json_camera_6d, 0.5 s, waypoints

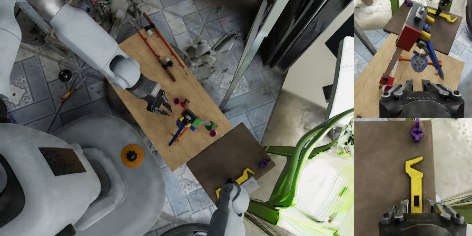R 249 285 1219, 21 6 98, 57 80 -17, 38. L -31 -21 1132, 45 41 79, -47 86 -19, 19. Camera 1424, 0 -21 -98
{"right": {"position": [0.249, 0.285, 1.219], "rotation": [0.797, -0.590, -0.129, 0.568, 0.805, -0.172], "gripper": 0.038}, "left": {"position": [-0.031, -0.021, 1.132], "rotation": [0.760, 0.283, -0.585, -0.466, 0.865, -0.187], "gripper": 0.019}}

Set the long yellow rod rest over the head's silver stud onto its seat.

{"right": {"position": [0.248, 0.284, 1.220], "rotation": [0.798, -0.589, -0.129, 0.567, 0.805, -0.171], "gripper": 0.000}, "left": {"position": [-0.075, -0.077, 1.119], "rotation": [0.635, 0.221, -0.740, -0.512, 0.838, -0.189], "gripper": 0.020}}
